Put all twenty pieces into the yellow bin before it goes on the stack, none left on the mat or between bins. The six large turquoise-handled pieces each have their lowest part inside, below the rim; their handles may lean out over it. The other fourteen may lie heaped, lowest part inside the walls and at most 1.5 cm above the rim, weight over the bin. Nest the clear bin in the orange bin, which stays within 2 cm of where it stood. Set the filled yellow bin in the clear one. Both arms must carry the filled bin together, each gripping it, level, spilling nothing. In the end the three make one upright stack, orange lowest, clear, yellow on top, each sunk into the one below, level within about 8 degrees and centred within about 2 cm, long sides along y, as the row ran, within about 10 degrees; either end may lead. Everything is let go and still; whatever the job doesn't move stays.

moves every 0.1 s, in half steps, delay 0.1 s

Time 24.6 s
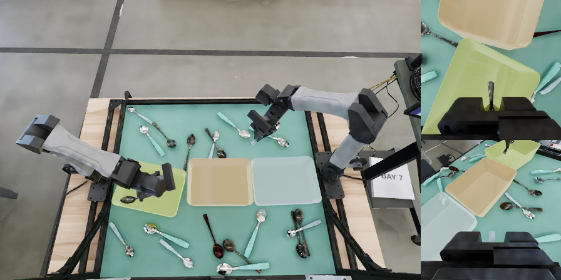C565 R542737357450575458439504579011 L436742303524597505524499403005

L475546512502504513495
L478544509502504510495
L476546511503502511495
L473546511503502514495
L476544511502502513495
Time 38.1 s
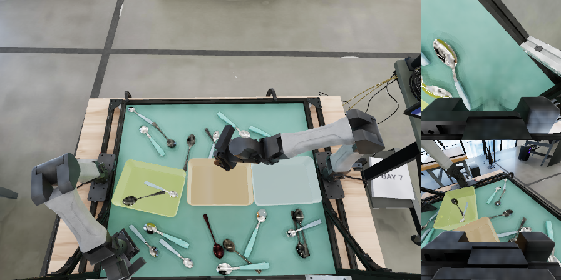C565 R502725334426560530543507590037 L409755263498600504425501434037

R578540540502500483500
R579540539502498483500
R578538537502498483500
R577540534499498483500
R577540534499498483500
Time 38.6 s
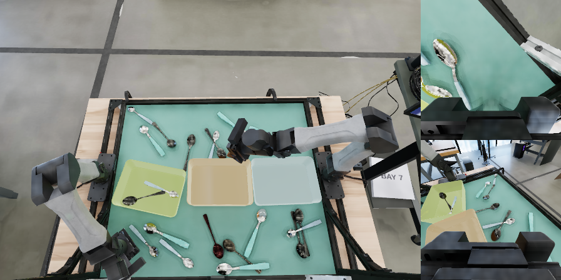C565 R515728343430563534546503589037 L409755263498600504425501434037

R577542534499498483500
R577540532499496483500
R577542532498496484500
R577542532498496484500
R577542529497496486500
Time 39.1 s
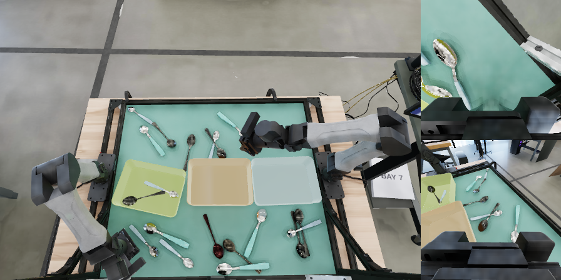C565 R528731351434566536548500588037 L409755263498600504425501434037

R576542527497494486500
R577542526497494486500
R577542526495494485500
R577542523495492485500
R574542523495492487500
